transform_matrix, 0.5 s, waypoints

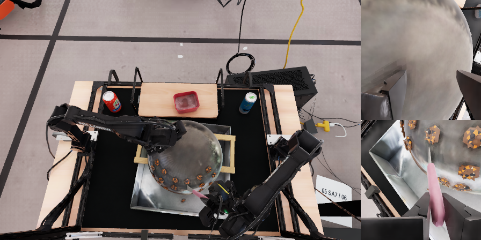R -230 -88 177, 25 66 -71, 67 -64 -36, 11. L -18 24 206, 25 -52 -82, 35 -74 57, 49. Camera -294 -9 1026, 40 2 -91, 3 -100 -1
right matrix: 0.696 0.672 0.252 -0.230 0.383 -0.645 0.661 -0.088 0.607 -0.364 -0.707 0.177; gripper: 0.011
left matrix: 0.905 0.347 0.246 -0.018 0.426 -0.743 -0.516 0.024 0.004 0.572 -0.820 0.206; gripper: 0.049

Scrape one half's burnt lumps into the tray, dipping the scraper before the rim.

right matrix: 0.834 0.548 0.067 -0.205 0.393 -0.674 0.626 -0.105 0.389 -0.495 -0.777 0.211; gripper: 0.000
left matrix: 0.905 0.350 0.243 -0.017 0.426 -0.754 -0.501 0.024 0.008 0.557 -0.831 0.202; gripper: 0.050
